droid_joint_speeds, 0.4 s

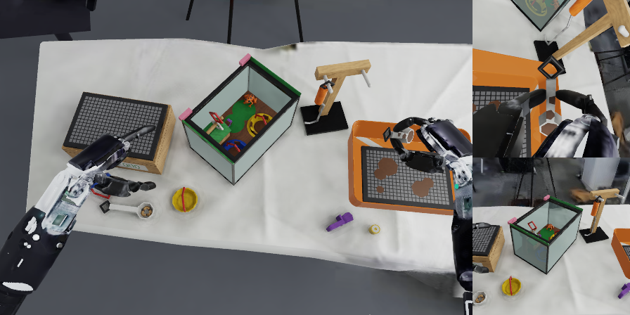R joints -34 -42 11 -64 28 -19 23, 486 -294 119, 47 62 -63, 83 -5 56, 9, tips 20 7 147, 12 44 143, 0 30 93, -13 21 91, -33 33 92. L joints -13 45 -13 -108 -20 12 -26, 383 177 124, 34 -86 -38, 81 5 59, 94, tips 17 -30 146, 27 88 135, 28 31 78, 40 30 74, 52 31 72. Camera 143 -19 770, 37 5 -93, 12 -99 0

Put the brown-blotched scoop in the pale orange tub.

[-0.17, -0.14, 0.18, 0.27, 0.32, -0.61, -0.04, 1.00, 0.000, 0.000, 0.000, 0.000, 0.000, 0.000, 0.000, 0.000, 0.000, 0.000, 0.000, 0.000, 0.000, 0.000, 0.000, 0.00, 0.00, 0.00, 0.00, 0.00, 0.00, 0.00, 0.00, 0.000, 0.000, 0.000, 0.000, 0.000, 0.000, 0.000, 0.000, 0.000, 0.000, 0.000, 0.000, 0.000, 0.000, 0.000]
